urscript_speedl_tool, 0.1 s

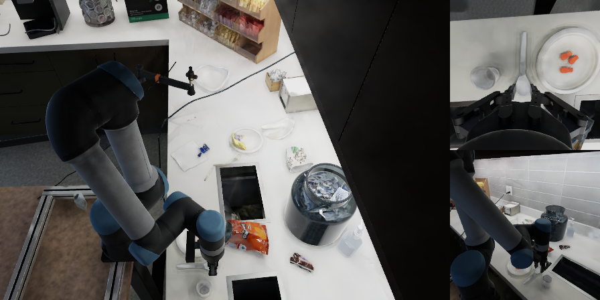R -30 1094 408, 0 100 0, -3 0 100, 33. Camera 1128, 1 77 64, 100 -1 0

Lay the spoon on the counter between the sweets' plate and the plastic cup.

speedl(in_tool([0.000, 0.000, 0.000, 0.00, 0.00, 0.00]), a=5)
rq_move(255)
